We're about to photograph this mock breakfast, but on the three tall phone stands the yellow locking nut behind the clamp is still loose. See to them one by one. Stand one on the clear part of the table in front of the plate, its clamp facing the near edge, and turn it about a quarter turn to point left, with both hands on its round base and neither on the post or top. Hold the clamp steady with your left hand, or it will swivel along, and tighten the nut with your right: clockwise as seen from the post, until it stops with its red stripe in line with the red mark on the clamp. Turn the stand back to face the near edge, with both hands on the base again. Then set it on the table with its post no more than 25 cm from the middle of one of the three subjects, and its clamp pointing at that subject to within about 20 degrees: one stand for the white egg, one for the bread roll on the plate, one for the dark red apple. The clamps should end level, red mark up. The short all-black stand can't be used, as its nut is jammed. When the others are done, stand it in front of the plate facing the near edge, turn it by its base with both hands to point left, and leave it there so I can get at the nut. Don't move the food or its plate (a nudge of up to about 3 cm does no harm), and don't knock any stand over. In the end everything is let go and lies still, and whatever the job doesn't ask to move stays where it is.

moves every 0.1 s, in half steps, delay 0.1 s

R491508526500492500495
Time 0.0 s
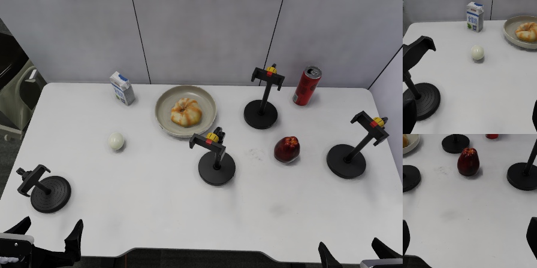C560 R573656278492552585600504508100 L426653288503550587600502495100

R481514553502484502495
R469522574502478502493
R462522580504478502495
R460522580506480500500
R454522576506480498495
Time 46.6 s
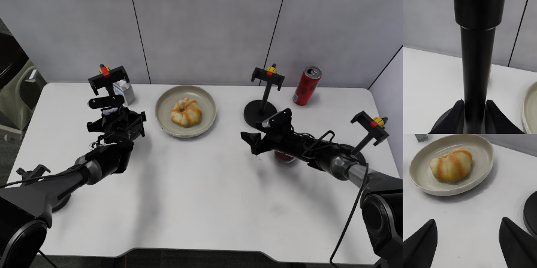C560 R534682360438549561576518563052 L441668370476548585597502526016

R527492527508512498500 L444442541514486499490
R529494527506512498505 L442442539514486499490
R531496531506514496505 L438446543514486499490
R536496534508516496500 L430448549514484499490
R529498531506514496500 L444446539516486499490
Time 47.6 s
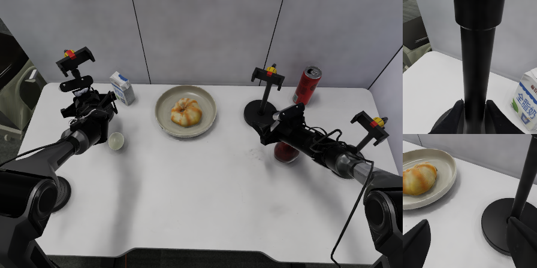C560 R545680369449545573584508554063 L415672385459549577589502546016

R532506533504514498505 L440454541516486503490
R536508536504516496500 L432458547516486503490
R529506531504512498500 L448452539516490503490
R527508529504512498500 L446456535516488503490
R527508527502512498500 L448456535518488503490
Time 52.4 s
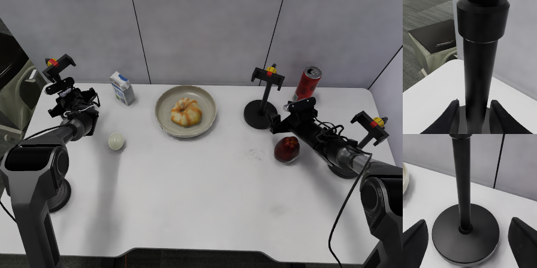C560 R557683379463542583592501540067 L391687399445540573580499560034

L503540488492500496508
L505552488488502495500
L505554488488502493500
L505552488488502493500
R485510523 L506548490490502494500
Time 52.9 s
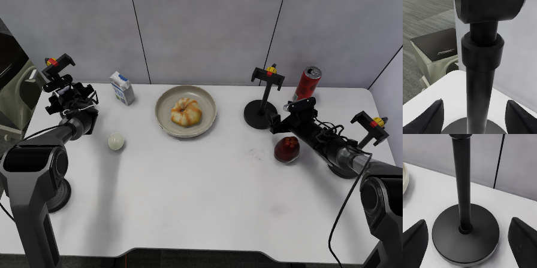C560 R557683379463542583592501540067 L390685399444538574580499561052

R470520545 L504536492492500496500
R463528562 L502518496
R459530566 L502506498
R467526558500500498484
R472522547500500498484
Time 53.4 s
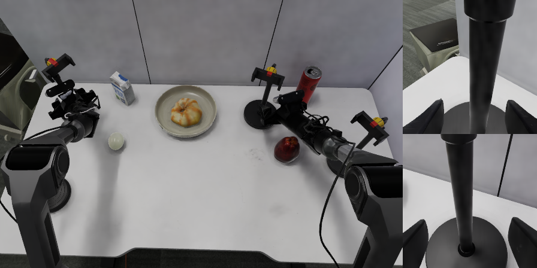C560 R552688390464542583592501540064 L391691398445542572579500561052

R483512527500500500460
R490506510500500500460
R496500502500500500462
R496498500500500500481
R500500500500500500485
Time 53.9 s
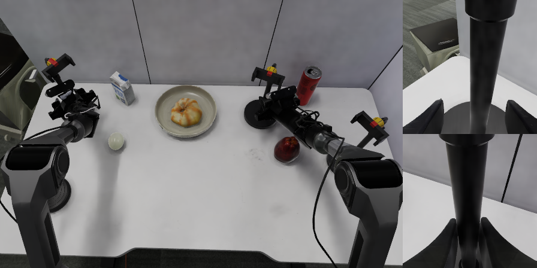C560 R549690395464542583592500540016 L391691397445542572579500561052

R500500500500500500485
R500500500500500500485
R500478498 L517498477
R500458496 L538500454
R493440488 L553494439502502498500
R487424483502498502490 L559484441506502498500
R479408479506494502490 L559478441508504498500
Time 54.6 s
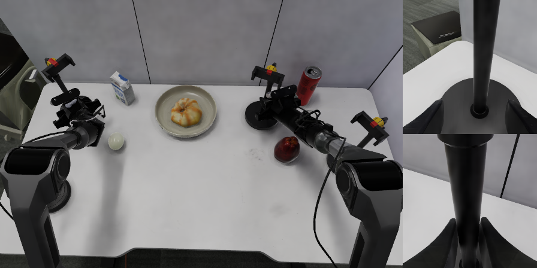C560 R550690393466546582592501538016 L397693389446546571580501560052

R477410487512494503490 L540478462508502500500
R461404480516490505490 L542482462506504498500
R448398468518488507490 L548482456506504496500
R440396459518486509490 L557486445506506494500
R449402470518488509490 L544486462506504496500
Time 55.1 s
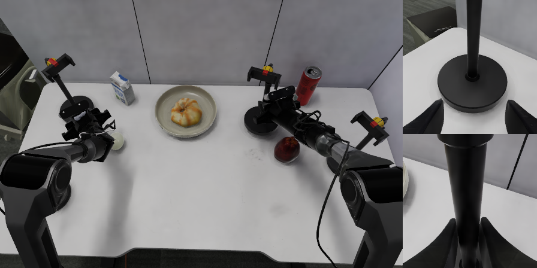C560 R547686386465551579592501540016 L407693378449547572581499558052

R446408469518490509490 L544486462506504496500
R444412463518490509490 L550486456506506494500
R440414455518488507490 L559488445506508492500
R448418468520488509490 L544488458506504494500
R448420468520488509490 L544490458506504492494
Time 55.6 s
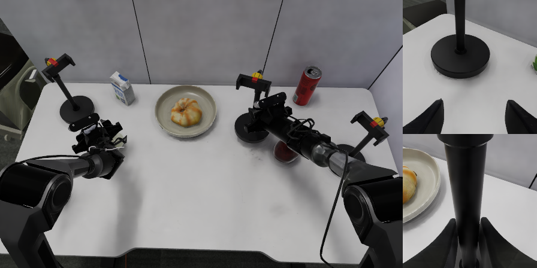C560 R538682377462551577590501544016 L418692368455549575585496553052

R444420463520488509490 L548490452506504492494
R438418455520486509490 L557490441506506490500
R444420469521488511490 L542490458506504492500
R444422469521488511490 L542490458506504490494
R440424465521488511490 L546492452506506490494
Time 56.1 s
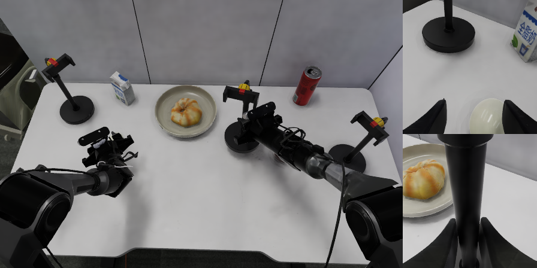C560 R529681368458551575587501549016 L428692358462551577587491549045

R436424459521486511490 L557492441505508488500
R445424471521488511490 L542492456504506490500
R443426473521488513490 L540492456504506490494
R438426469521488513490 L546492450506508490494
R432428463521486513490 L555494441505510488500
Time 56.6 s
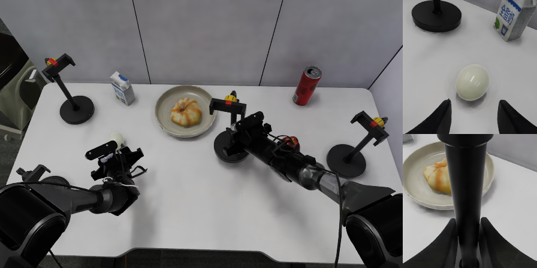C560 R520680359454552572584501554016 L439692348471553579589485543037

R443428475521488513490 L540494456506506490500
R441428477521488513490 L540492456503506488494
R435428475521488513490 L544494450503508488494
R429430471521488513490 L553494439503510486500
R441430479521490513490 L538494454504506490500
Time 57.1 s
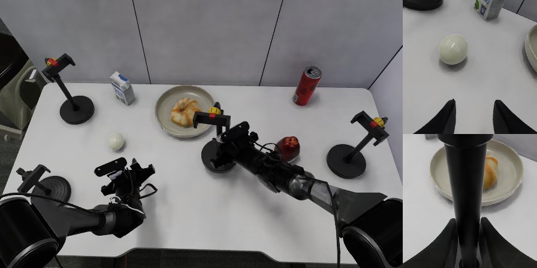C560 R510681351449552568580501559016 L450693337482555581591478535031

R441432481521490515490 L538492454503506488494
R435436479519490515490 L542492448505508488494
R429438477519490515490 L551494439505512486500
R439438485519492515490 L536494456503508488500
R439442489519492515490 L536494456503508486500
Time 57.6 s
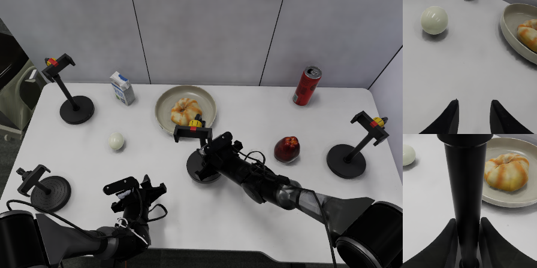C560 R499682343444552564576502565016 L460693325493556583592471527025

R440442493521494515490 L542492452503508486500
R440442497521494517490 L544494448503510486500
R442438499523494517490 L536494454503508488500
R456430510523496519490 L519492473504504492500
R467430516525498519490 L515492479504502492500
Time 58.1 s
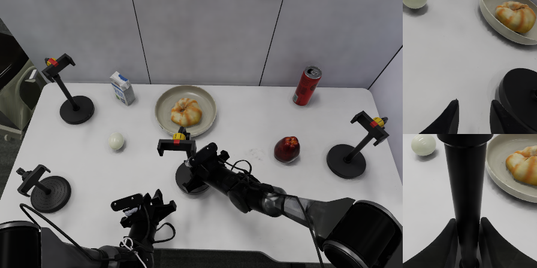C560 R491686337442555561573502568016 L469693316504556583591464520025

R473434521523500519490 L513492479504502494500
R475436521523500519490 L515492477504502494500
R477438521523500519490 L511494481502502494500
R475436519523498519490 L509494486502502494500
R477436519523500519490 L507494488502502494500
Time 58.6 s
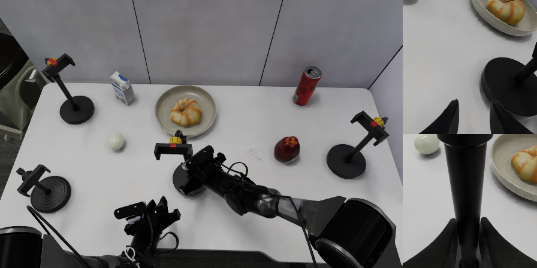C560 R489688337442554561573502569016 L472693311509556582591461517025

R477436517521500519490 L509494488504502494500
R477438517521500517490 L507494486
R479438517521500517490 L506494490504500496500
R481434517521500517490 L502496494
R483434517521500517490 L500496500
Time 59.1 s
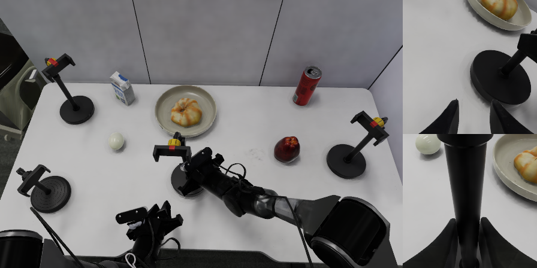C560 R488689337441553561573502569016 L475692308512556582590459515025

R483434517521498517490 L498496502
R483434519521498517490 L498496502
R485434519519500517490 L498496502
R487440517517500515490 L498496502
R489448515515500513490 L498498502
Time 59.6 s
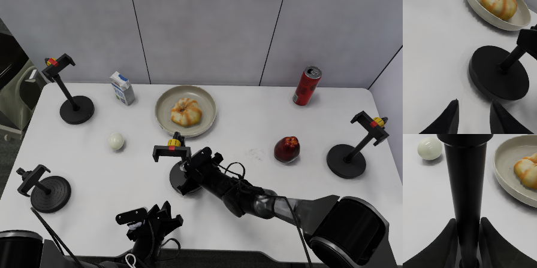C560 R487687337440549563572501569016 L475692308512555582590458515025

R490458510510500510490
R494474506506500506490
R498488502
hold
hold
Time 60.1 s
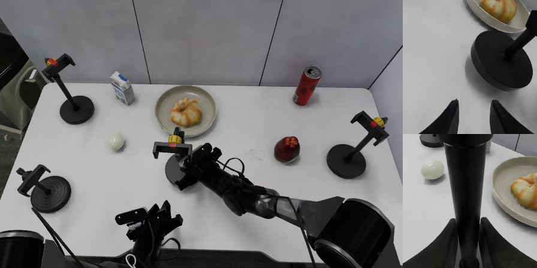C560 R486681339437543565572501569016 L474692308512554583589458515025

hold
R500518500
R500532500
R500540500
R502548500
R504550498
R504546496
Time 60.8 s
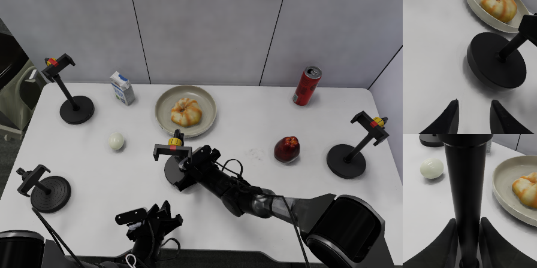C560 R485684339437541566572501569016 L474692308512555583589458515025

R504542496
R504538496
R504530496498500498537
R504524494498500498537
R506526494496500496528
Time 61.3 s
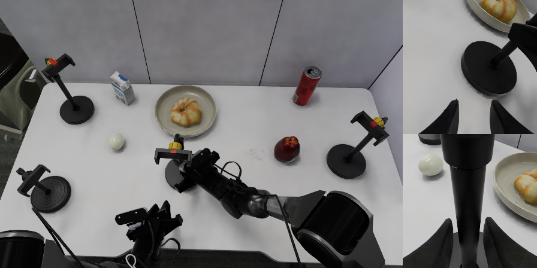C560 R484685341436537567572501569033 L474692308512555583589458515025

R513558485487500487508
R517576481481500483500
R517576479481500481500
R517574481481500483500
R534562466485500485500 L498506506
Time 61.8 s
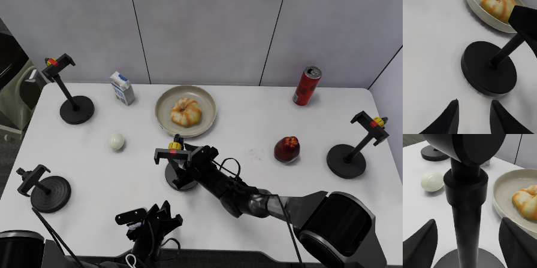C560 R483684341435535568572501569051 L474692308512555583589458515025

R550540452490500490500 L497512512
R562524457484494501500 L497518520
R565508473481490511500 L499522526
R548508508473484517494 L506524532
R532514533467482518494 L510526534
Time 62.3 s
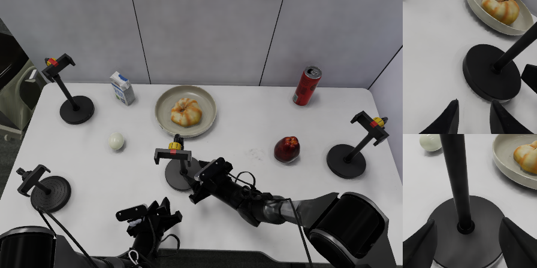C560 R495693333434546560570508571050 L474694312511553584590458515025

R514514547465482516483 L514524531
R504518550467482512486 L517518527
R504520544470486507493 L517514523
R503514526482490503500 L515508513
R505512522486494501489 L513506511
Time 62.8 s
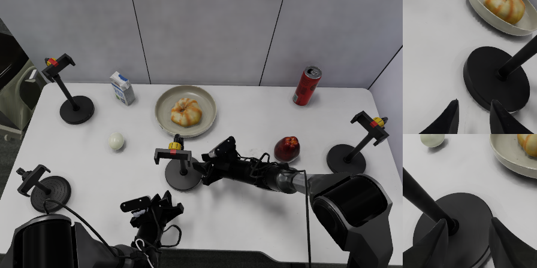C560 R497697342424551541560531574032 L474698317511554584590459515025

R505508520488494501489 L510506510
R505506524488496501495 L510506510
R507506522488496501500 L510506510
R505506520490496502500 L510504510
R505504518492496502500 L510504508
